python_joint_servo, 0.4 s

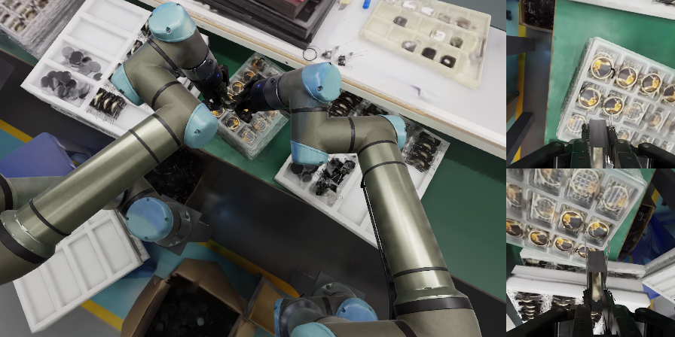R joints 117 -84 103 -131 -55 -63, 388 221 294, -1 65 -76, -99 -11 -8, 16. L joints 70 -112 118 -107 -99 64, 386 260 270, 11 -20 -97, 99 11 9, 21. Camera 67 17 1000, 23 11 -97, 43 -90 0
right.servo_j([2.050, -1.474, 1.795, -2.278, -0.959, -1.095])
right.gripper.move(0.016)
left.servo_j([1.224, -1.947, 2.062, -1.871, -1.735, 1.119])
left.gripper.move(0.021)

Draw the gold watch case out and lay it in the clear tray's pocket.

right.servo_j([2.058, -1.465, 1.791, -2.287, -0.963, -1.086])
left.gripper.move(0.000)
